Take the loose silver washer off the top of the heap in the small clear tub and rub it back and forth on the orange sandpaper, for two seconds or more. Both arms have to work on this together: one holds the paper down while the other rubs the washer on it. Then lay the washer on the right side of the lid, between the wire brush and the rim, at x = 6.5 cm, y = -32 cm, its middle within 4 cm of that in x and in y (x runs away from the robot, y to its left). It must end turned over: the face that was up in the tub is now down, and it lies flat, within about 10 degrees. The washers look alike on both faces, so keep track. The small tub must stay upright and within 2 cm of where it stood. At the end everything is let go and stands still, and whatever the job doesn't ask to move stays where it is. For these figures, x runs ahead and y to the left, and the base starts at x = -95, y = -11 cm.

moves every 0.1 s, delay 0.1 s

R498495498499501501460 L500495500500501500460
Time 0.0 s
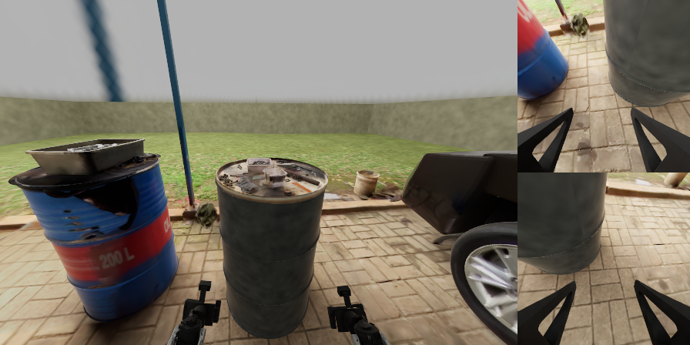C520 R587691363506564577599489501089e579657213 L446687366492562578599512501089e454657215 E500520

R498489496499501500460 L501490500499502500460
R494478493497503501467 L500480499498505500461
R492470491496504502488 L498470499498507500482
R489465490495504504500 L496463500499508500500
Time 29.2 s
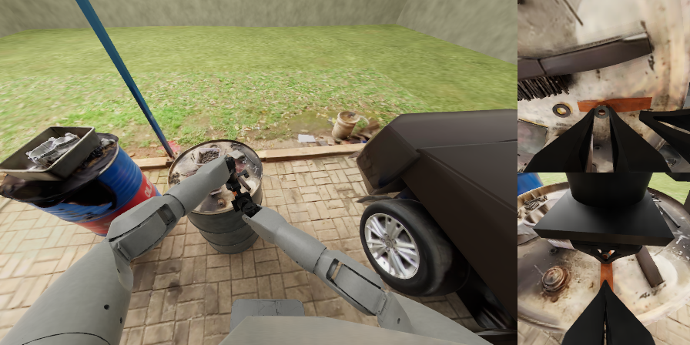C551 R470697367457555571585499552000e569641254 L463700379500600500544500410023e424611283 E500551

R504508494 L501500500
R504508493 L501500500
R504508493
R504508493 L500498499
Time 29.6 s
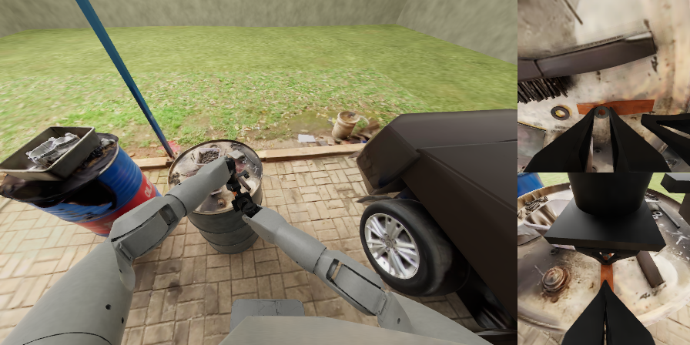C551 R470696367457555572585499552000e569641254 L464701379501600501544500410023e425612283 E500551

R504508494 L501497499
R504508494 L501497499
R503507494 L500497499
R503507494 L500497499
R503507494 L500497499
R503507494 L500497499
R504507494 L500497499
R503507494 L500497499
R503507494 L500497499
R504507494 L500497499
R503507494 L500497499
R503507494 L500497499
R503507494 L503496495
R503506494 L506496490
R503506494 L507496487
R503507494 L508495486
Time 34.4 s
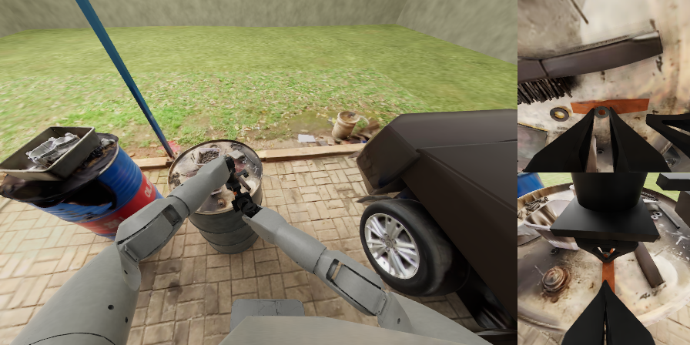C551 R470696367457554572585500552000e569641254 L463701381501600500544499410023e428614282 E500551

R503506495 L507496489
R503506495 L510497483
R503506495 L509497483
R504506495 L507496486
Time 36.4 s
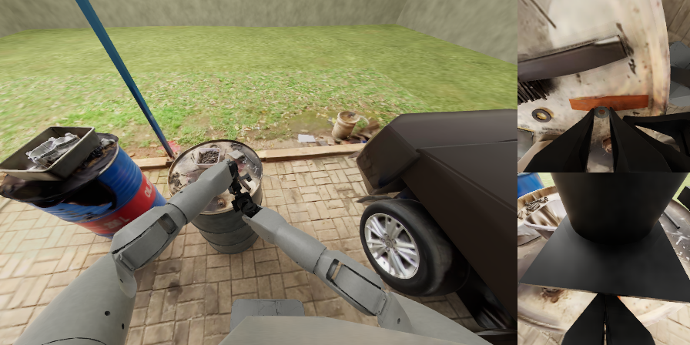C551 R470696367456554572585500552000e570641254 L466700373501600499543499410023e425617278 E500551

R504487493 L494467514
R507480489 L495468512
R507482494 L495476512
R504486502 L495483510
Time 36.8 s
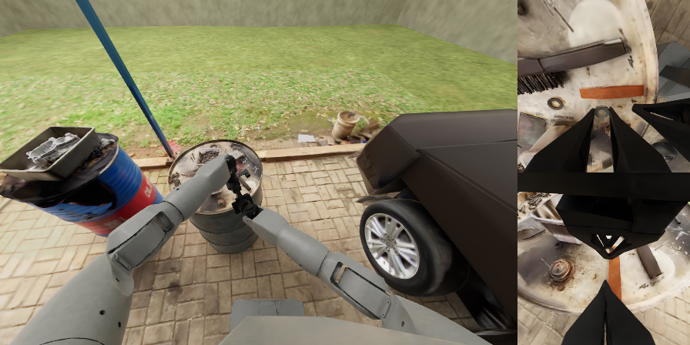C551 R472696362457558569585500553000e572642252 L465692376501600499543499410023e423615279 E500551

R500486507 L498488506
R499486507 L498490505
R499486507 L499490505
R499486507 L499490505
R499487506 L499492504
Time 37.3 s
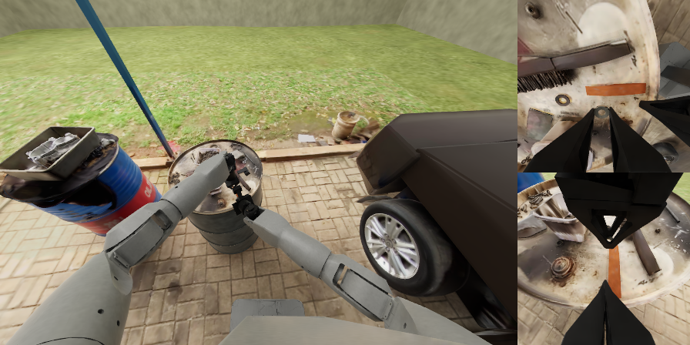C551 R472696362457558569585499553000e573642252 L465691377501600500544499410023e423614279 E500551

R499490504 L500493503
R499491503 L500493502
R499492502 L500494501
R500494501 L499496500
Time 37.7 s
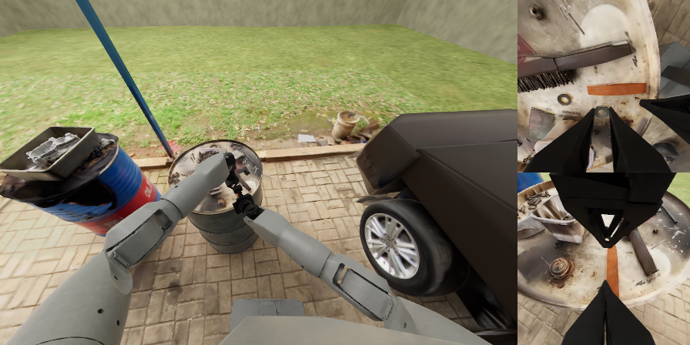C551 R472695362458558570585499552000e573642252 L465691377501600500544500410023e423614280 E500551

R500495501 L500496500
R500495500 L500496500
R499495500 L499496500
R500496500 L500496500
R500496500 L500496500
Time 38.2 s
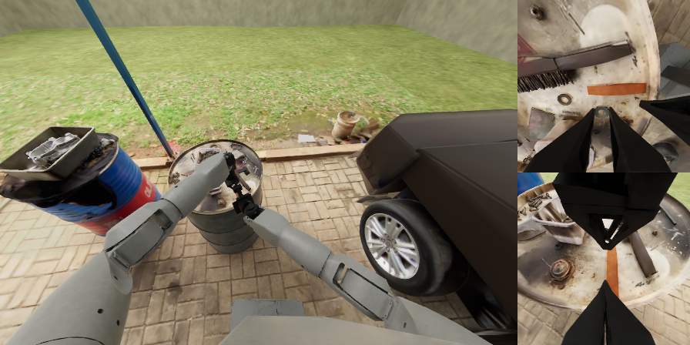C551 R472694363457558570585499552000e574642252 L465690377501600500544500410023e422614279 E500551

R500497500 L500496500
R500496500 L500496500
R500496500 L500496500
R500497500 L500496500
R500496500 L500496500
R500496500 L500496500
R503492498498500503540 L500492500501501498490
R506488496497500505540 L500489500502501495490
R513479491494499509533 L500482500504501489490
R519477484490498512512 L499478498505501485490
R524474481489498513500 L497478494505502483490
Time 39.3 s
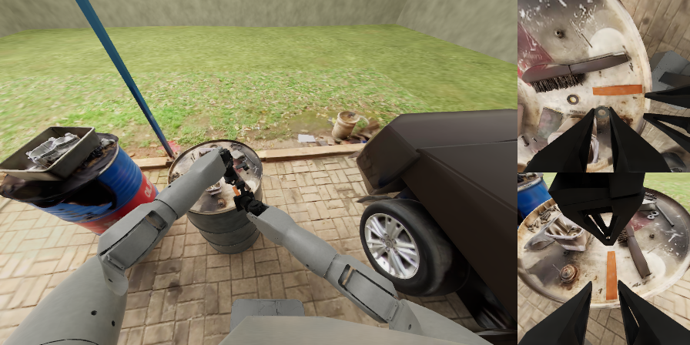C551 R475686361449556565584515553040e579642249 L466682380515599506542499409023e418615276 E500551

R525474481489499513500 L497478494506502483490
R521475483489498514500 L503481492506502483490e489510474
R519478486489498515500 L508484490506502483490e493512474
R518484492488498515500 L516492484505502482490
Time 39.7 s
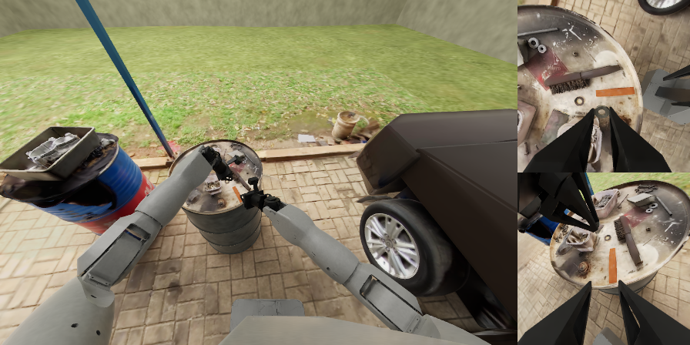C551 R484676356436554555577540550040e589643244 L464672380538591516541499409023e412618267 E500551

R517488498488498515500 L523497480505503482490
R515489501489498515500e504497493 L523497480505503482490
R516491502489499514500e503497495 L523496481505503482490
R515493500488499514500 L523495482506502482490
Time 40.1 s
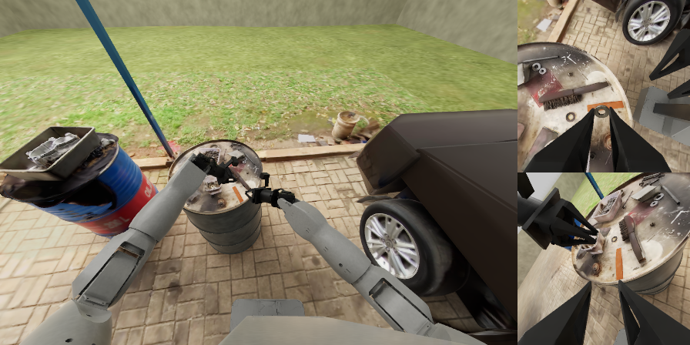C551 R491670358424545547564563543041e592643242 L473669374561576521536497407023e412625258 E500551

R513492499488498515500 L524494483506502482490
R515491502488498515500 L524495482505503481490
R517491504488499514500 L524495483505502481490
R516491503489499514500 L524493483506502481490
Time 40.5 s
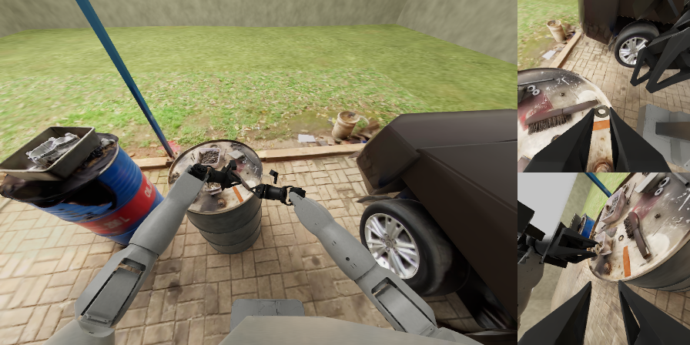C551 R496666358414535537547582532041e594643242 L481666369579556526533497406023e415631249 E500551

R514490503489498515500e513490508 L524493483506502482490
R514491502488498515500e516488510 L524493483505502482490
R519491505489498514500 L524492483506502481490
R521485509490499515500 L523492484506502481490
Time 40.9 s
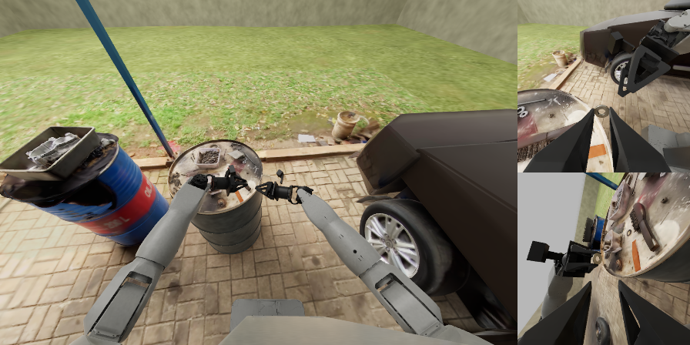C551 R502663359407519531526595519041e597641244 L489662364591531528530500404023e420637243 E500551

R515487506490499514500 L522493484505502483490
R508493502493499508500e517487510 L515496489502501489490
R504495500494499507500e520485512 L512496492502501490490
R507492502495499506500 L511493493503501490490
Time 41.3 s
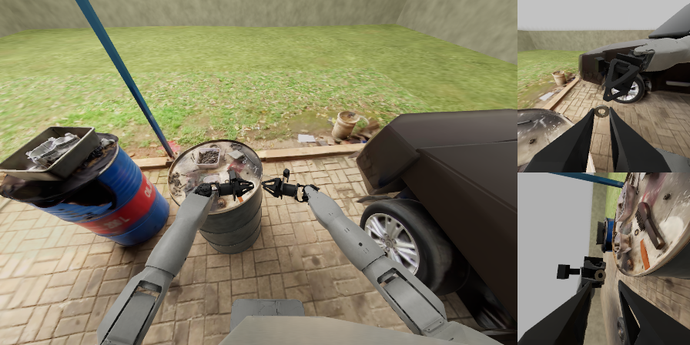C551 R504662359404508526511599507041e600640247 L496660359596512526526500404023e426641238 E500551

R513487509496501507500 L509493494503500491490
R506494503497500504500e513487509 L508497494501501494490
R497497497497499503500e514486510 L507498495500501496490
R496496499498499502500 L504497497501500497490
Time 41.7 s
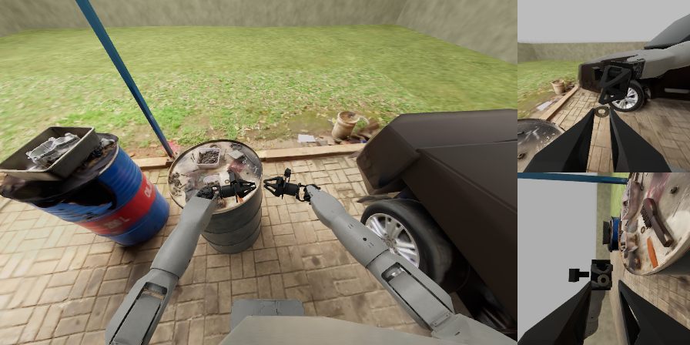C551 R505660359403503526504600502041e604637250 L498659358596503526526501403023e430642238 E500551

R499491504499501504500 L504496497501500497490
R497494501 L503497497
R495497498e510488509 L502497498
R493497497499500502500e512486511 L501498499
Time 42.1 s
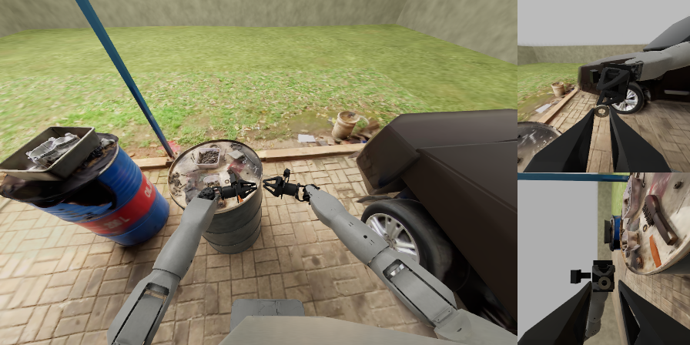C551 R505658361404499528499600500041e606636252 L499659358597501526526502403023e430642237 E500551

R497496499 L500497499
R506491507 L500497499
R504494504 L501497499
R501497500 L501497499
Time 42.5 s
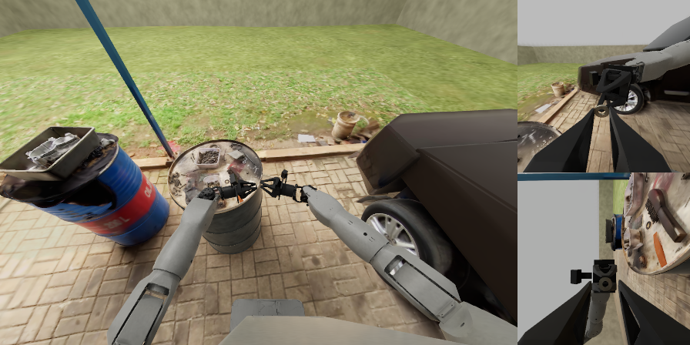C551 R504658361404499526499600500041e607634254 L499659357597501526526501403023e431642237 E500551

R500497499 L500497499
R500497499 L500496499
R500497500 L500496500
R500497500 L500496500
R500497500 L500496500
R500497499 L500496500
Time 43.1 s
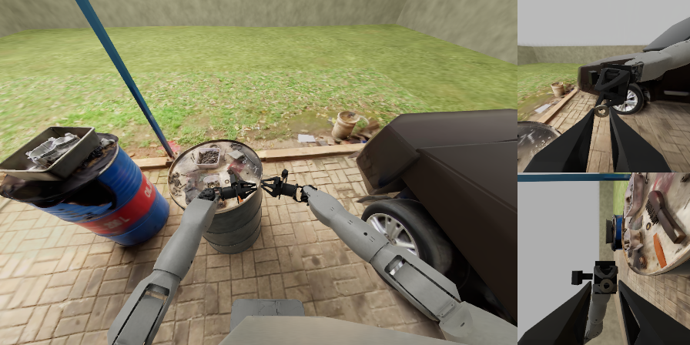C551 R504658361404499527499600501041e607634254 L499659357597501526526501403023e431642237 E500551

R500497499 L500496500
R500496500 L500496500
R500496500 L500496500
R498496499 L500497500
R495497497 L500496500
R492498495 L500496500
R491499494e505492505 L500496500
R490499494e506490507 L500496500
R492497496 L500497500
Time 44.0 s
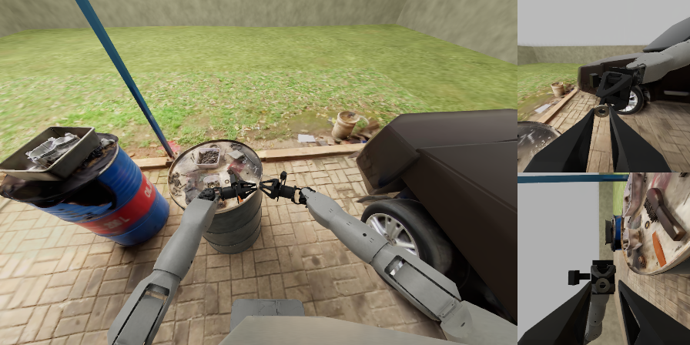C551 R500662357404500526499600499041e608633254 L499659357597501526526501403023e431642237 E500551

R498490503 L500496500
R496491502 L500496500
R494494500 L500496500
R495495500e503491507 L500496500
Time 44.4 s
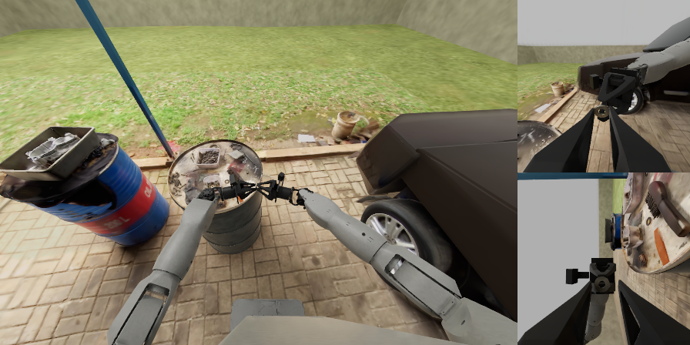C551 R500660358404499527499600500041e608633255 L499659357597501526526501403023e431642237 E500551

R495495499e504490507 L500496500
R495493500 L500496500
R498492503 L500496500
R499493502 L500496500
